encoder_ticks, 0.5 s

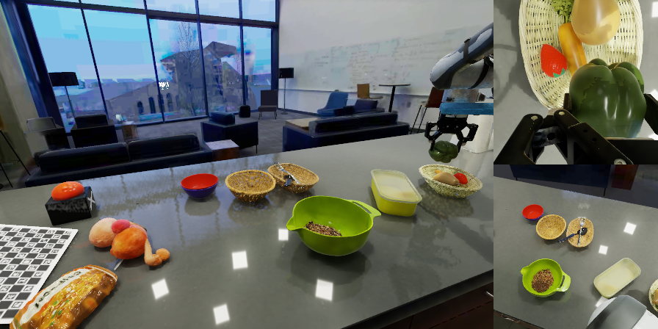R joints -34 24 0 -96 2 119 11, 549 -370 136, 0 0 -100, 73 69 0, 71. Camera 3 588 416, 89 -31 -35, -34 -94 -4
1658,2316,2048,957,2067,3403,2168,71

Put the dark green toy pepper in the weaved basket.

1660,2353,2048,928,2066,3469,2168,32
